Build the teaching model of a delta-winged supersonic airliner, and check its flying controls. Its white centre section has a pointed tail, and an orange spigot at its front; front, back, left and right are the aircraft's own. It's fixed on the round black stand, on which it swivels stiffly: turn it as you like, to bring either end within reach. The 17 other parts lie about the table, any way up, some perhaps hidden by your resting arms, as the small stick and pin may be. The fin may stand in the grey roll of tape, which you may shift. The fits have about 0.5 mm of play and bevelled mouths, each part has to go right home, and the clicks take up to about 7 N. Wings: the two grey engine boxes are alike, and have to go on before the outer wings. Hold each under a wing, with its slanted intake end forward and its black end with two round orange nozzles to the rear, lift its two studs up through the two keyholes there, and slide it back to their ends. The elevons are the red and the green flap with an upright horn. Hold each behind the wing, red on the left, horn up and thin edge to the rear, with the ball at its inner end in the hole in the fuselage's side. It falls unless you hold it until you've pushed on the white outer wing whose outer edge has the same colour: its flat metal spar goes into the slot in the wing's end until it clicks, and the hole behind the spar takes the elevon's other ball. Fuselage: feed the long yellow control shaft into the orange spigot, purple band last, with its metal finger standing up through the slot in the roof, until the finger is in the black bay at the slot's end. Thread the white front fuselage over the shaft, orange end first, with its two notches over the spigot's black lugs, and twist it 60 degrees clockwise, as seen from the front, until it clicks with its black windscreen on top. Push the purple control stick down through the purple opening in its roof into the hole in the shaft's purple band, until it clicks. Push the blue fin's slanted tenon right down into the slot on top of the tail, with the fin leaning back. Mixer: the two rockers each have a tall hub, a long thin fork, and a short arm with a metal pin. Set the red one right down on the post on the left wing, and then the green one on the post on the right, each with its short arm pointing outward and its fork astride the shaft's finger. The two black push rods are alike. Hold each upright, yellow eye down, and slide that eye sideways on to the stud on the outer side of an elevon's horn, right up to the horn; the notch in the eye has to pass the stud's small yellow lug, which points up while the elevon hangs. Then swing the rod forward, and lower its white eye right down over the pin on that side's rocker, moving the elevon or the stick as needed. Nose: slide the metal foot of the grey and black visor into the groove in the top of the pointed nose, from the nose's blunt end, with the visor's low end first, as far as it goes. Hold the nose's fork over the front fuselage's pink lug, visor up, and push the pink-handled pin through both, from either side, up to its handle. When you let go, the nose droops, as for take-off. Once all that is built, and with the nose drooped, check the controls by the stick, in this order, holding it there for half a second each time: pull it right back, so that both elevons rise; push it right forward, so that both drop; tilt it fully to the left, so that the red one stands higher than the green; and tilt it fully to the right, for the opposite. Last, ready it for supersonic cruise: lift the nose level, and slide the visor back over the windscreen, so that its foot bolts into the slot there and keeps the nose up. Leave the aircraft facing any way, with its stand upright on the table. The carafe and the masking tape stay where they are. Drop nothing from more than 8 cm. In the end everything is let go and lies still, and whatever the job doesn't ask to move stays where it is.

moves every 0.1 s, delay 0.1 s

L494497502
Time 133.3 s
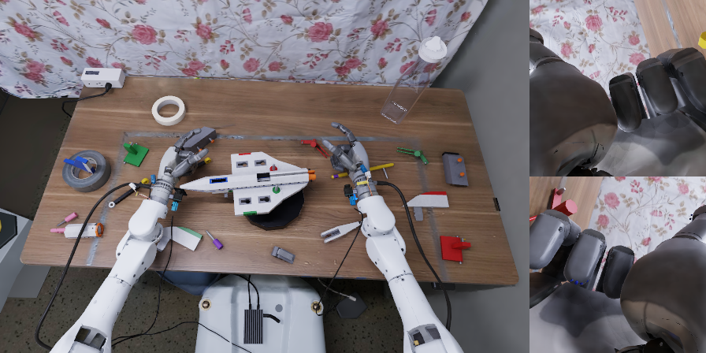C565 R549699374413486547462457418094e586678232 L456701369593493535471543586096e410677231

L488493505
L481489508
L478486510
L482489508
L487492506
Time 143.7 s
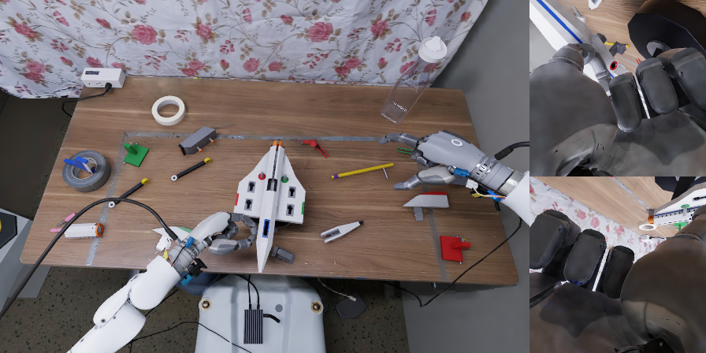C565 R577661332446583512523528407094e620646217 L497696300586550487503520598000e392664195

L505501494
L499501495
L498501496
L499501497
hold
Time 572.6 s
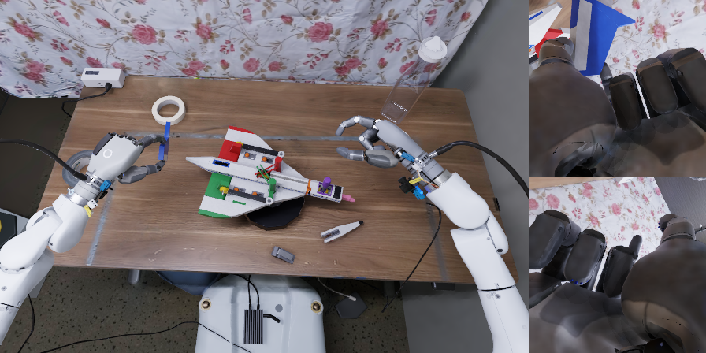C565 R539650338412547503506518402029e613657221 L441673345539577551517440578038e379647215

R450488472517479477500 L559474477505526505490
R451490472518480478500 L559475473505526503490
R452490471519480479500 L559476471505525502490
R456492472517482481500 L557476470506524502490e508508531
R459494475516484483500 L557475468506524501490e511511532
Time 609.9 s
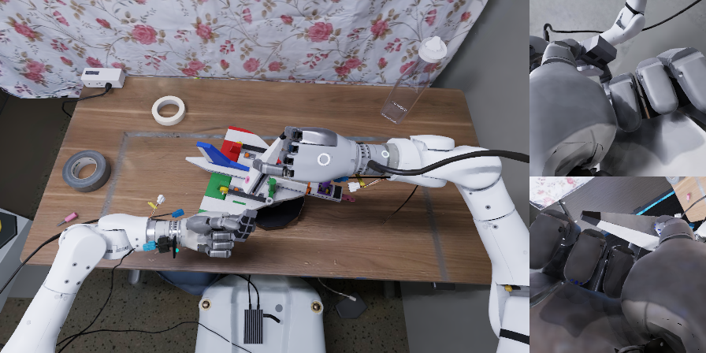C565 R503635318434563541571570505022e612642250 L490652295564435459573568507025e392666221

L503491515
L502497508e498496508
L501498503e496496503
hold
hold
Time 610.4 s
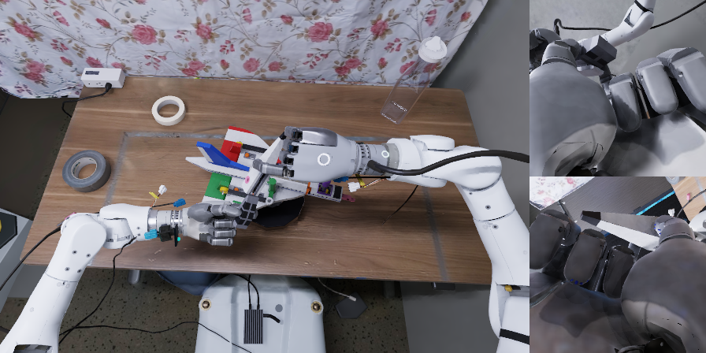C565 R503635318434563541571570505022e612642250 L491649298564435459573568507025e393665225

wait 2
L500501503501500498490
L500501506502500497490
L501499506
L503497504
L503496503
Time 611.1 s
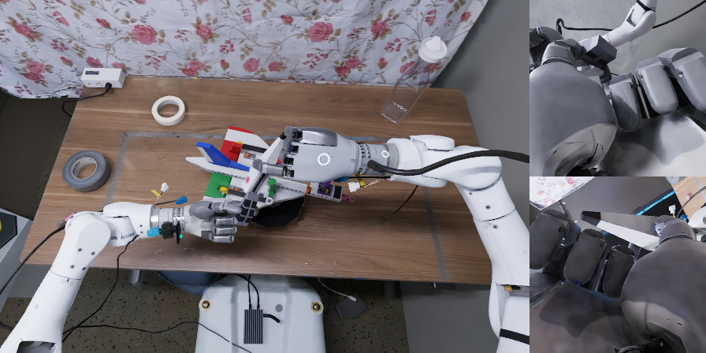C565 R503635318434563541571570505022e612642250 L491649300563434458575566508025e394666227

L502497503
L502497503
L502497503
L502497502
L502497503e497496504
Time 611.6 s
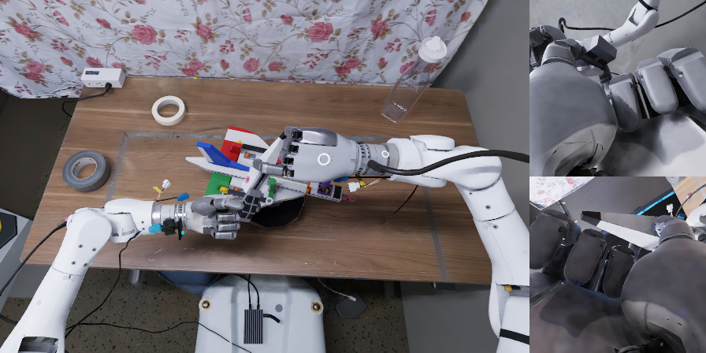C565 R503635318434563541571570505022e612642250 L492648301563434458575566508025e394666228

L503496504e497495505
L504496504
L503497503
L503496503
L504494504
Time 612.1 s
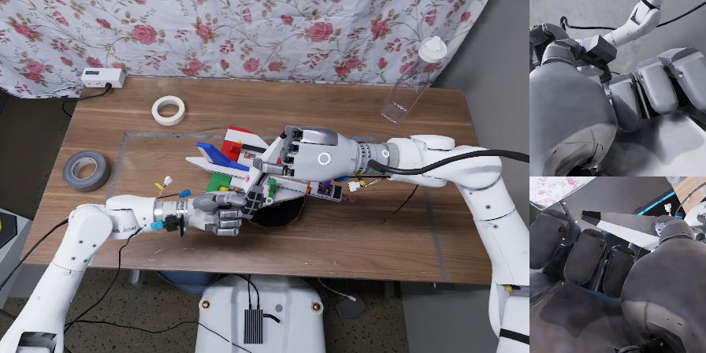C565 R503635319434563541571570505022e612642250 L494646303563434459575566508025e394665231

R499501498 L504494504
R499501498 L503495504
R499501498 L504494505
R500501498 L503495504
L502497503e497495504
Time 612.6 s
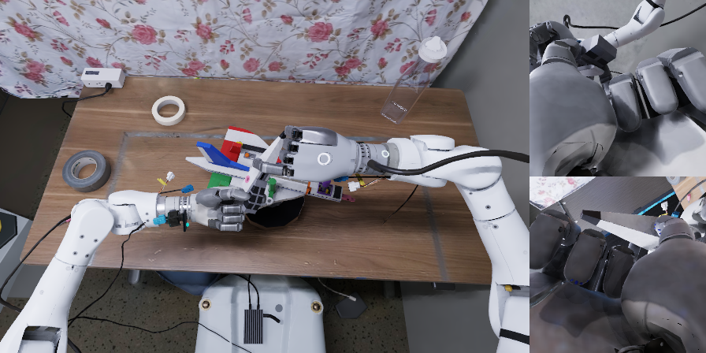C565 R503635319434563541571570505022e612642250 L495644305562434458575566508025e395665233

L502497503e496495504
L502498503
L502497503
L502496504
L503495505
